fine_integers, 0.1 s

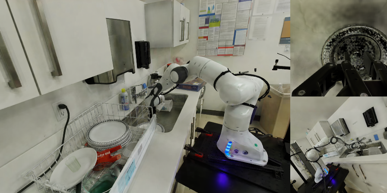R 685 -268 -146, 8 -7 -99, -10 99 -8, 29. Camera -12 762 597, 55 -75 -37, -82 -57 -8
68496,-26801,-14584,-1582,30610,-1129,2894

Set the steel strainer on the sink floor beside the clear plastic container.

68503,-26649,-15479,-1331,30825,-1206,2930
